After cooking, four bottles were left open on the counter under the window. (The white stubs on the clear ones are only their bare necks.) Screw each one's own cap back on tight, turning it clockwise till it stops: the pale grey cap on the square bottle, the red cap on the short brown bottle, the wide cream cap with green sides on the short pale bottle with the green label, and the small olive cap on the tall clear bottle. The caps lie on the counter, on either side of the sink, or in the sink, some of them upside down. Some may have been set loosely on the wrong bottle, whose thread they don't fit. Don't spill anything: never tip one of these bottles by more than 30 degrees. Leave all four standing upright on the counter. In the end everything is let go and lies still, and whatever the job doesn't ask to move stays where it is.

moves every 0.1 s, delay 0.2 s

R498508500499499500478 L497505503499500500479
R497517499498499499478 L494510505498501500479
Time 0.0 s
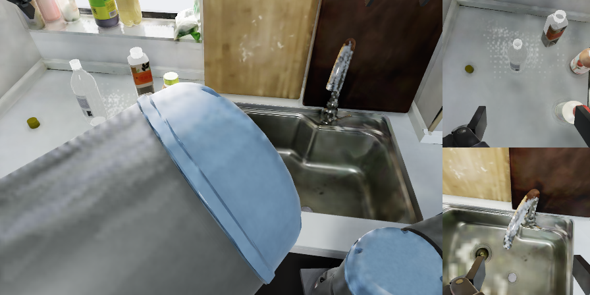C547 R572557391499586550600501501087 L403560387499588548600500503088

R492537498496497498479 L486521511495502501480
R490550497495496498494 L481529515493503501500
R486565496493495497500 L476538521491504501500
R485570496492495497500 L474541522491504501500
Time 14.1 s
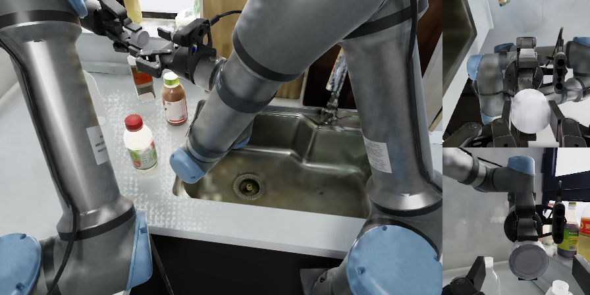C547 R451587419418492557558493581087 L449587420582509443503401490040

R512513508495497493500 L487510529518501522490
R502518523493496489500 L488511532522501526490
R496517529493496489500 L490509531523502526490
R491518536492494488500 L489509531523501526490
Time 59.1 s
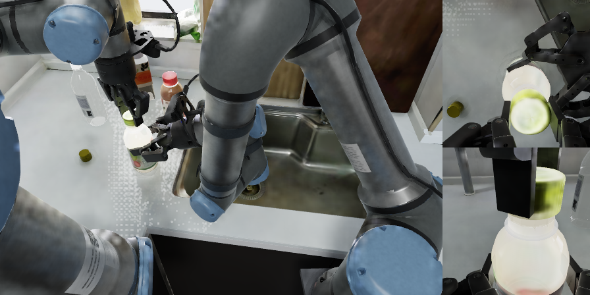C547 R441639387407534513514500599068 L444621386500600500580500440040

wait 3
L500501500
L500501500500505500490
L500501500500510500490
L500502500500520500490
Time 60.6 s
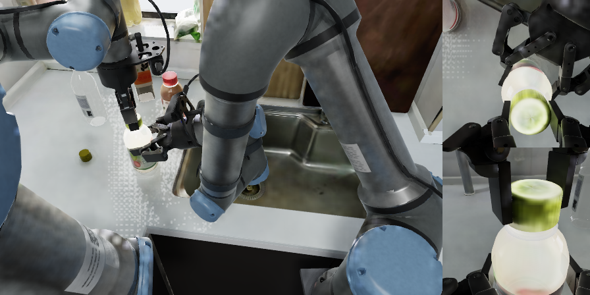C547 R441639387407534513514500599068 L444623386500600500522500403040

L500502500500531500490
L500500500500500500490
L500500500500500500490
L500500500500496500490
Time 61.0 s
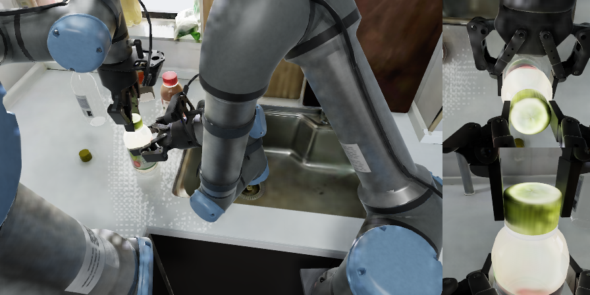C547 R441639387407534513514500599068 L444623386500600500489500401040

L500500500500509500490
hold
hold
L500501500500506500490
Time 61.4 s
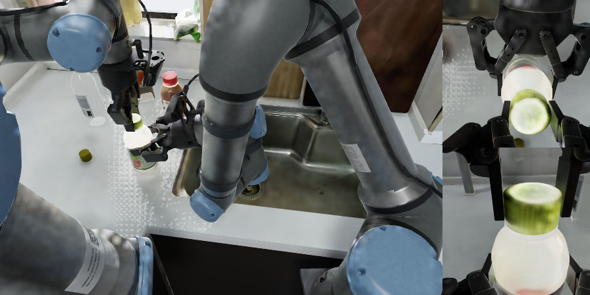C547 R441639387407534513514500599068 L444623386500600500492500400040

L500501500500511500490
L500501500500524500490
L500500500500533500490
L500500500500540500490
L500500500500539500490
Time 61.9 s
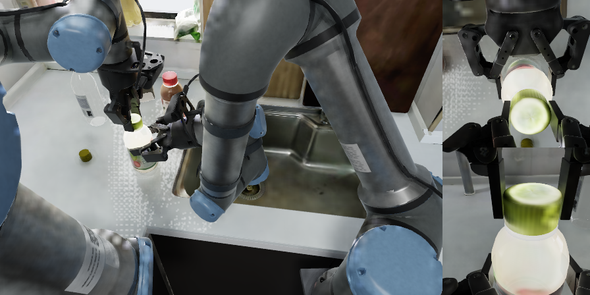C547 R441639387407534513514500599068 L444623386500600500474500403040

L500499500500539500490
L500499500500539500490
L500499500500539500490
L500499500500539500490
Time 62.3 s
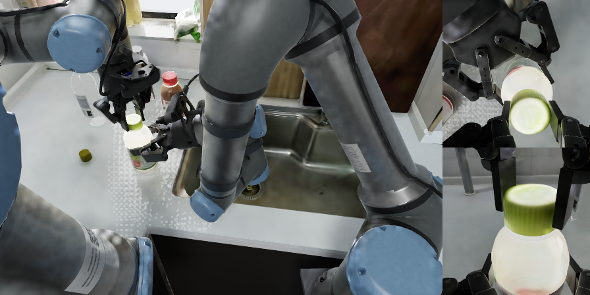C547 R441639387407534513514500599068 L444624386500600500427500432040

L500499500500539500490
L500499500500539500490
L500500500500500500490
L500500500500500500490
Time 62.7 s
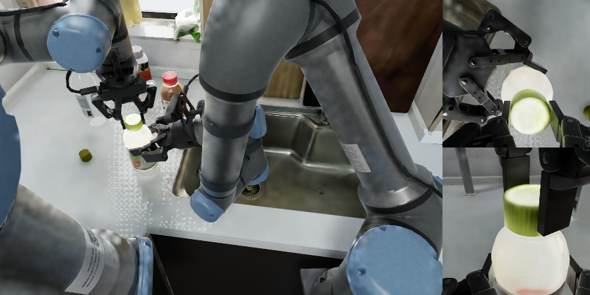C547 R441639387407534513514500599068 L444623386500600500403500475041

L500500500500495500490
L500500500500511500490
hold
hold
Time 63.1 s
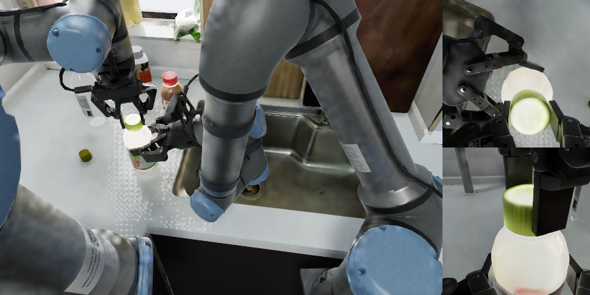C547 R441639387407534513514500599068 L444623386500600500403500475041

L500500500500510500490
L500500500500520500490
L500500500500518500490
L500500500500508500490
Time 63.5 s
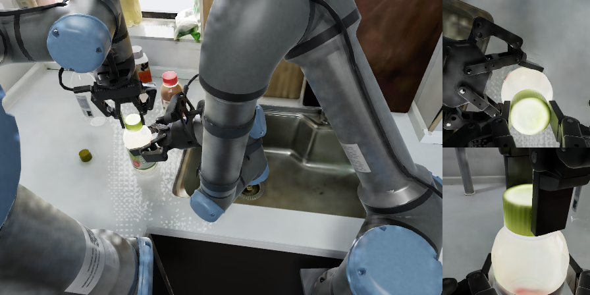C547 R441639387407534513514500599068 L444624386500600500401500485041

hold
hold
R501500500500500500519 L500500500500500500520
R501500500500500500519 L500500500500500500520
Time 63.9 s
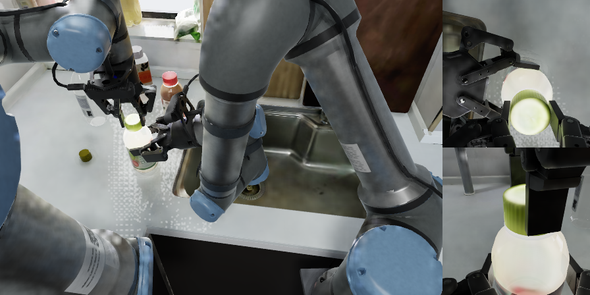C547 R441639387407534513514500599068 L444623386500600500400500492041

R501500500500500500519 L500500500500500500520
R500500500500500500515 L500500500500500500514
hold
hold
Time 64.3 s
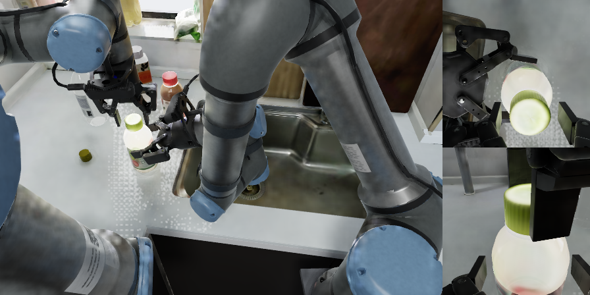C547 R441639387407534513514500599087 L444623386500600500400500492061

hold
R509495499 L500493501
R517491498 L499486501
R528481496501500498500 L497474506501497499500
R532474496501500496500 L495469509501494499500
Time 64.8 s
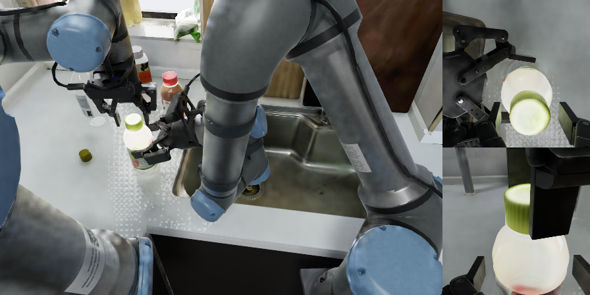C547 R444638387407534513514501599087 L444622387500600499400500492061

R525465497502500492500 L490466517502487497500
R515461499502500491500 L487469522502483497500
R499459500503500488500 L484471528502479496500
R492461500503500488500 L484472530501479496500
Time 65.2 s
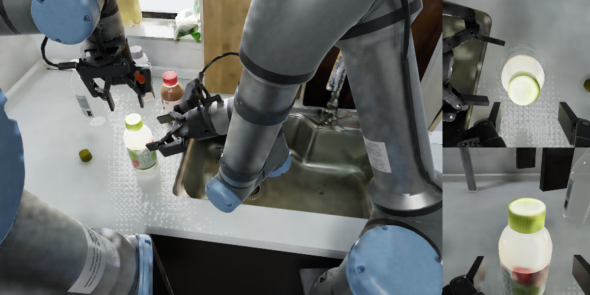C547 R453627386410542514514498599087 L441610391502600502402503479061

R482467499503500487500 L484470530501478495527
R478473498503500487500 L484469530502479495527
R470482498502499485500 L486468530502479496527
R466488499501499483500 L486469530502479496513
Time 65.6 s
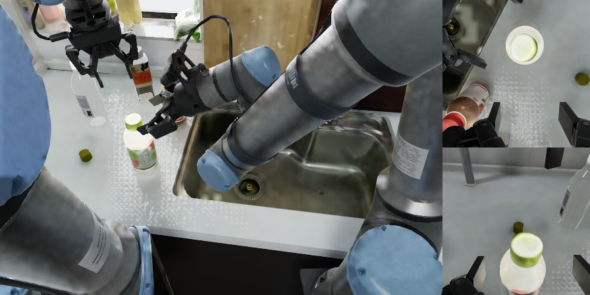C547 R449617386417554515513493599087 L436601401506600504410508457068

R460498501498500481500 L487470529501478496500
R457504502497501479500 L487472529501478495500
R455512502495502478500 L488474529501479495500
R457518501495502477500 L488475529502480495500
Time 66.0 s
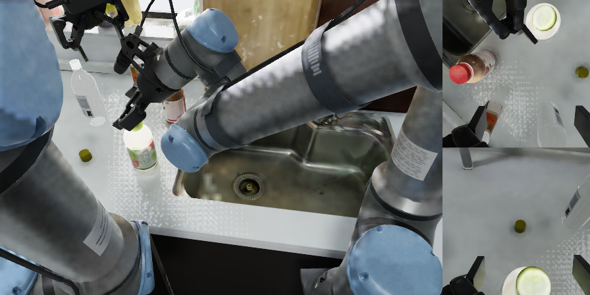C547 R435614385433573514511490599087 L430589412510599509427514433088

R460524501494504477478 L488476528502480495500
R462527502494505476478 L488477528502481495500
R463529506493506476479 L488479526502482495500
R462530510492507475494 L487480524502483495500
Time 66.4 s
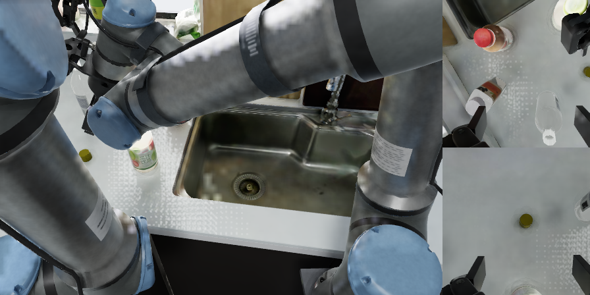C547 R422621385455588512512493599079 L427581421513598514445519419088

R464531515491507476500 L487482520502484495500
R465531516491507478500 L486483518503485495500
R474533514493505483500 L485486511504486495500
R480534511495504487500 L484487507505486494500
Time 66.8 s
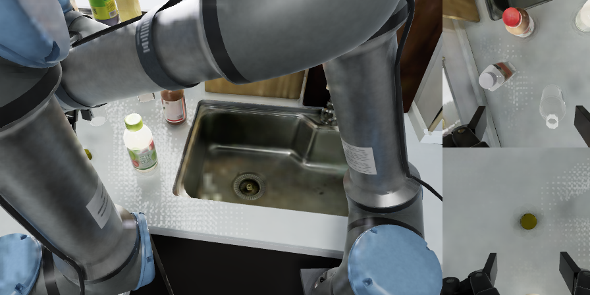C547 R409631389485599505518498598065 L422574429515597520464524410088

R490529507498502493500 L486491501504488495500
R494521504499501497500 L490494499503491496500
R499511501 L494497499502495498500
R500505501 L498498500
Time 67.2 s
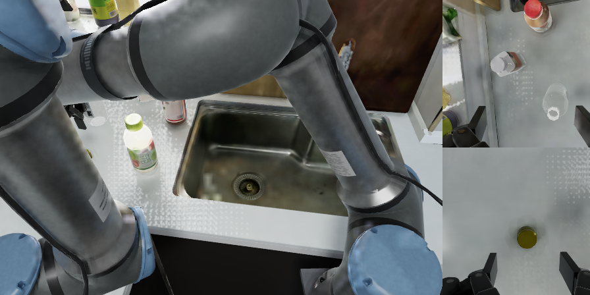C547 R402643392500600500523500597065 L417569431518594528482531407088

hold
hold
hold
hold
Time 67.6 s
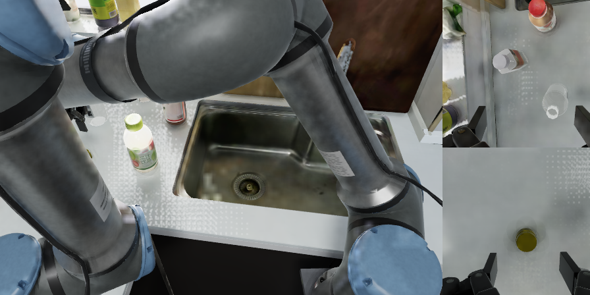C547 R402644393500600500523500597065 L416569431518594529484532407088

R500504500500500500479
R500507500500500500479
R500514500500500500480
R500519500500500500495
R500524500
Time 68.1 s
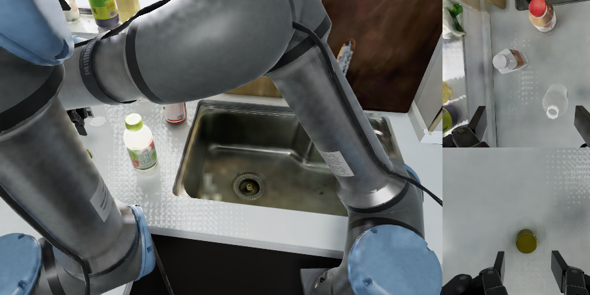C547 R402646393500600500523500597044 L416569431518594529484532407088

R500526500
R501525500
R501522500
R501515500
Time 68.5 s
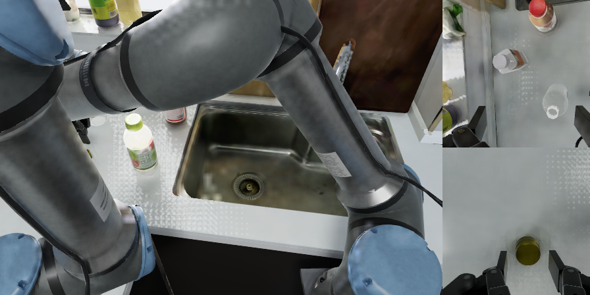C547 R402655393500600500523500597045 L416569431518594529484532407088

R500511500
R500505500500500500460
R500503500500500500460
R500500500500500500460
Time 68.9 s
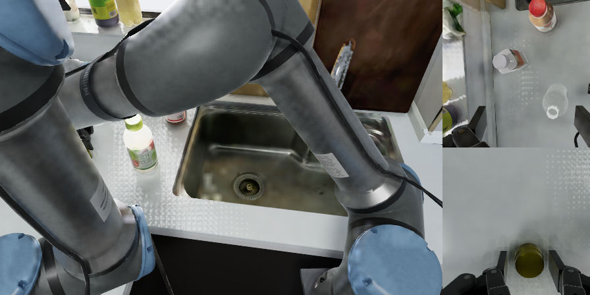C547 R402659393500600500523500597045 L416569431518594529484532407088

R500500500500500500470
R500500500500500499470
R500500500500500499470
R501494500 L496497500501498499500
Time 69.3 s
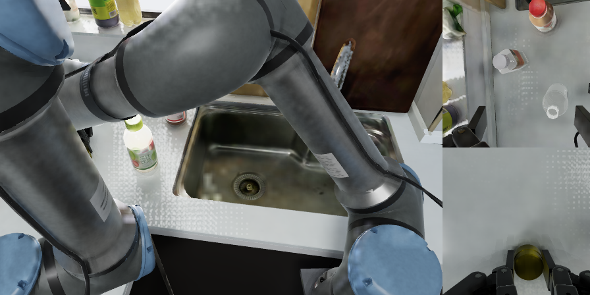C547 R402660393500600500523500597030 L416569431518594529484532407088

R501488500 L492494500502496497500
R506476503502500502490 L484489499504492494500
R509469506503500504490 L480487498505489492500
R519466511505501505490 L475487496505487490500
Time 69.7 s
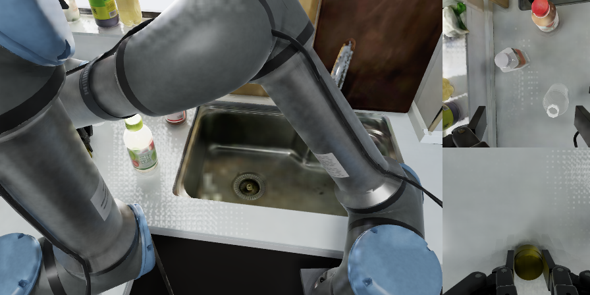C547 R402657393500600500523500597030 L414567431520593532489535407088

R524468514506501506490 L474489495505487489500
R529469519505502506490 L473494492506487489500
R529469522504503506490 L475498489506486489500
R526469527499504504490 L476504485506485488500
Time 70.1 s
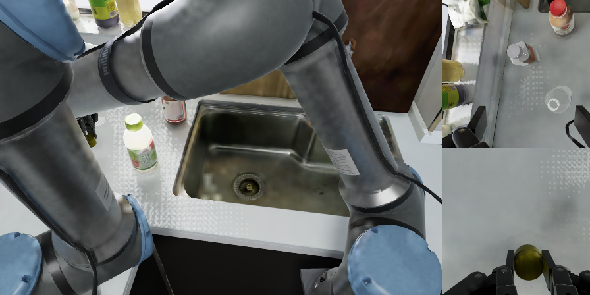C547 R410645398493600506524495597030 L405563429526587542509541409088

R522469529496505502490 L478507483505485488500
R517467534492505500490 L480515480506484487500
R514467535491506500490 L482519480506484487500
R512467537490505500490 L485528480506483485500
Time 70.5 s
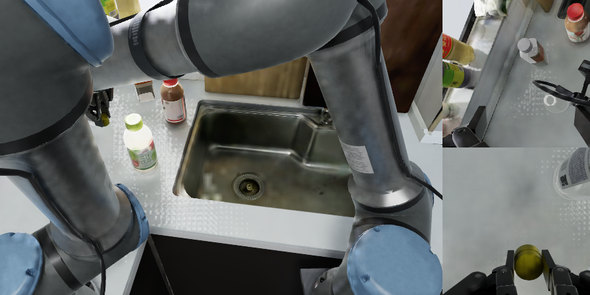C547 R418635408491600503530500595030 L397565423529579554532545417088

R511467536490505500490 L486531482506483484500
R507463532493502499490 L490539487505483483500
R505461526495500498490 L492542491506484482500
R498457517498496497490 L496548496505485480500
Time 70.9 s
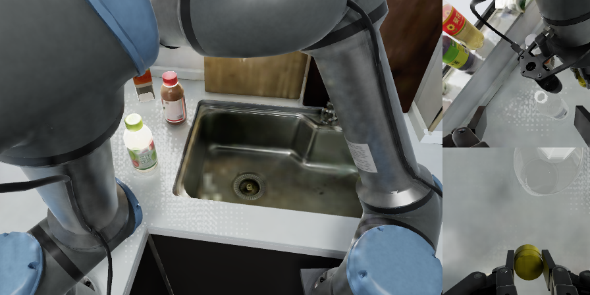C547 R422622421491599492535511593030 L393576416531568566557542430088

R493455511500493497490 L497551498506485479500
R481454506503491497490 L498557498505486476500
R473456503505490497490 L498560495506486474500
R465462502506490497490 L498560492505488474500
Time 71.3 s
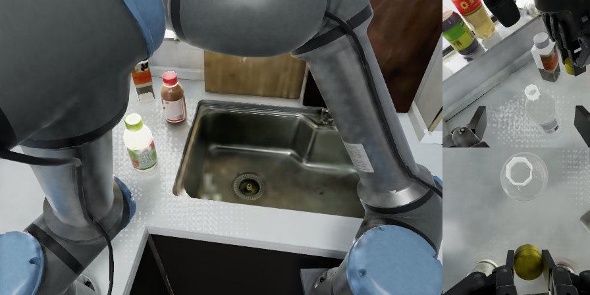C547 R420607426495599491529510595030 L392595415533555577578529445088

R463468502506490497490 L499557492505489475500
R467482504505493498490 L501546498503493481500
R472493505504495498490 L504537504503495485500
R483504504502497499490 L505522508501497492500
